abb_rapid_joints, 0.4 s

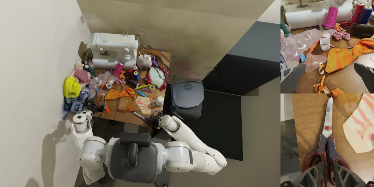R joints -103 -33 63 -134 11 51 31, 234 -98 25, 19 46 -87, 93 -37 0, 16. L joints 118 -81 -124 -135 5 49 -51, 351 298 139, 78 -23 -58, -28 -96 1, 82. Camera 29 -28 1201, 34 2 -94, 5 -100 -1
T_ROB_R: MoveAbsJ [-102.9,-32.6,63.1,-133.5,10.6,51.2,31.1], vmax, fine, tool0;
T_ROB_R: g_MoveTo 15.5;
T_ROB_L: MoveAbsJ [117.7,-80.9,-124.2,-134.8,5.1,49.4,-51.1], vmax, fine, tool0;
T_ROB_L: g_MoveTo 82.4;

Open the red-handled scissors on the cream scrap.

T_ROB_R: MoveAbsJ [-103.4,-30.0,65.4,-131.8,12.3,47.9,32.7], vmax, fine, tool0;
T_ROB_R: g_MoveTo 0.1;
